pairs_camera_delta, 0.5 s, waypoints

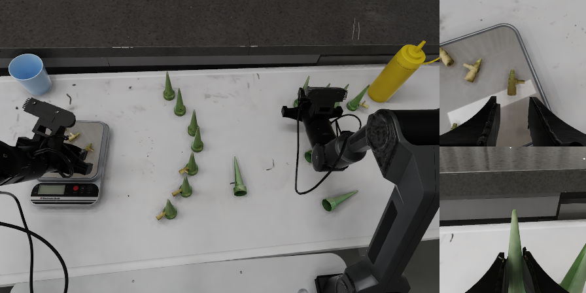R 217 -137 829, -8 -74 67, 99 -1 10, 13. L -300 12 675, 11 -6 99, 93 36 -8, 25. Camera 718, 9 -44 -89

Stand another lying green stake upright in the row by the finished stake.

R: position x=+1 y=+1 z=+2 rotation rx=-0.3 ry=-0.5 rz=+0.5 grip=+15 | L: position x=+0 y=+0 z=+0 rotation rx=+0.0 ry=+0.0 rz=+0.1 grip=-1
